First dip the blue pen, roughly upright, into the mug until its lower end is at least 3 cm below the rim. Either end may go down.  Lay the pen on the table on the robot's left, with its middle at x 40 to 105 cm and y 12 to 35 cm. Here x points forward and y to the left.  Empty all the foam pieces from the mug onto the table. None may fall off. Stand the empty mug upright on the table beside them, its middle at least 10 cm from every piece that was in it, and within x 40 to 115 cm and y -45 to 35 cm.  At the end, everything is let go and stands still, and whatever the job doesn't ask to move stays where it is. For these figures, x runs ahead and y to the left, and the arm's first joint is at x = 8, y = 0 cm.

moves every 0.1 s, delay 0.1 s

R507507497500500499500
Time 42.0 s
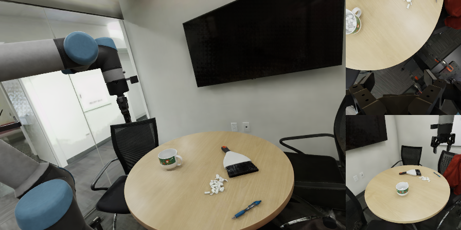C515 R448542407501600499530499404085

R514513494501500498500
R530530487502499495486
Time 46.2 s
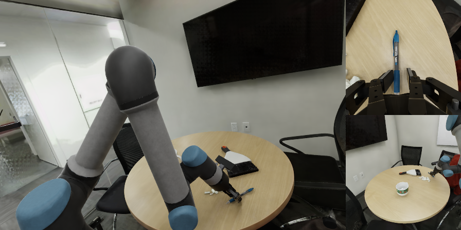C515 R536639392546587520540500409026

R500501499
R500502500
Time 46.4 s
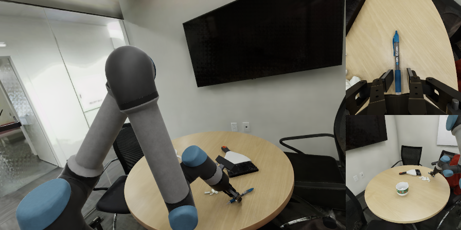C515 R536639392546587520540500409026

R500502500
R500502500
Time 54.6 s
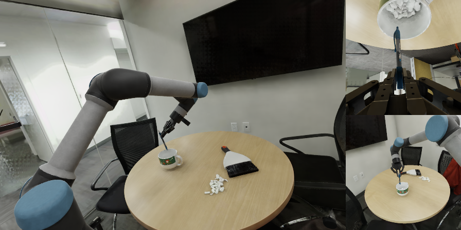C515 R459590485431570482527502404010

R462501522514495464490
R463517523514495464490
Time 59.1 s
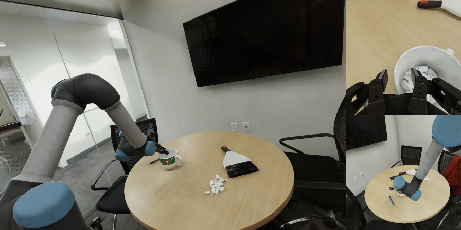C515 R462624493567571522532500405041

R501501500500500500460
R500501500500500500464
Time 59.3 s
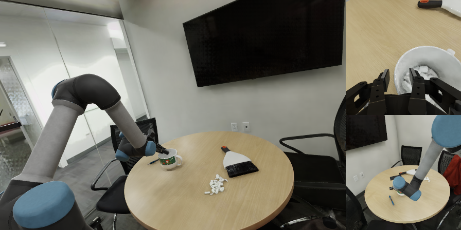C515 R462624493567571523532500405034

R500501500500500500468
R500501500500500500484
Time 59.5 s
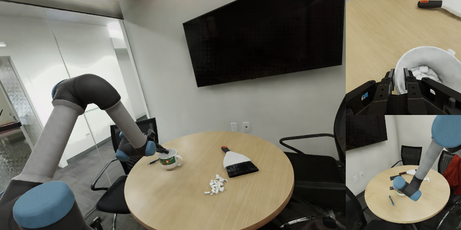C515 R463624493567571523532500405014

R500498500500500500488
R500495500500500500488
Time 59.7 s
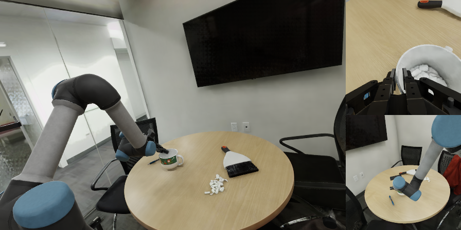C515 R463624493567571523532500405012

R500487500500500500488
R500479500
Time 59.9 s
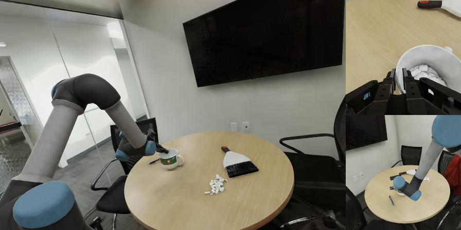C515 R462623493567571522532499405012

R500476501
R501478501
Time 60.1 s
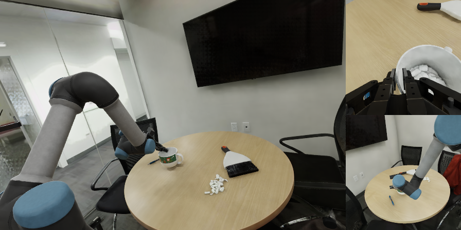C515 R462619493567571522532499405012

R501486501
R500491500
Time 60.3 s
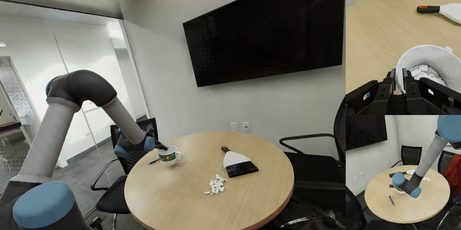C515 R463617493567571522532499405012

R500495500
R500495501
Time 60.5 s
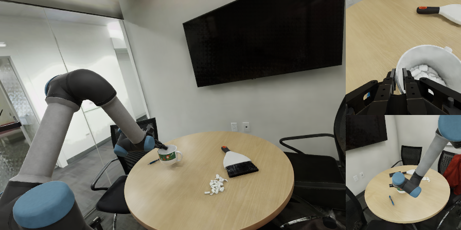C515 R463617492567571522532499405012

R500494501
R500494501
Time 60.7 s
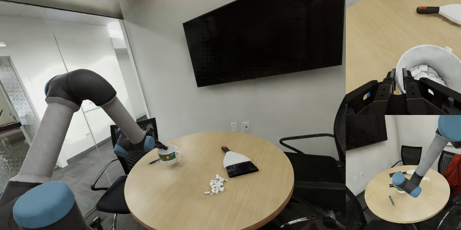C515 R463617493567571522532499405012

R500496501
hold
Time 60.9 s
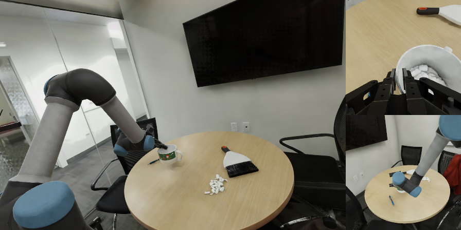C515 R463616493567571522532500405012

hold
R500497495500500505490
R499496489499500509490
